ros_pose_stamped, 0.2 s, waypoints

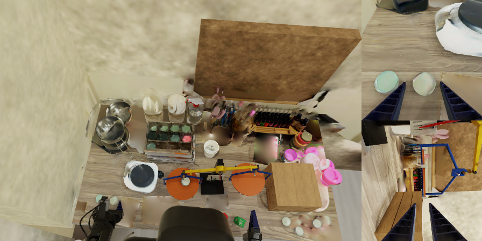R 254 -301 128, 100 2 0, 0 0 100, 24. L 276 313 16, 82 1 -57, 1 -100 -1, 61. Camera 31 14 1301, 48 1 -88, 7 -100 2
right_pose: {position: {x: 0.2540, y: -0.3015, z: 0.1278}, orientation: {x: 0.497, y: 0.503, z: 0.505, w: 0.495}}
right_gripper: {position: 0.0243}
left_pose: {position: {x: 0.2761, y: 0.3129, z: 0.0164}, orientation: {x: -0.887, y: -0.001, z: -0.463, w: 0.005}}
left_gripper: {position: 0.0608}

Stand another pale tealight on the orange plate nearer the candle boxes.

right_pose: {position: {x: 0.2540, y: -0.3014, z: 0.1278}, orientation: {x: 0.496, y: 0.503, z: 0.505, w: 0.495}}
right_gripper: {position: 0.0248}
left_pose: {position: {x: 0.2779, y: 0.3119, z: 0.0114}, orientation: {x: -0.886, y: 0.001, z: -0.464, w: 0.003}}
left_gripper: {position: 0.0571}
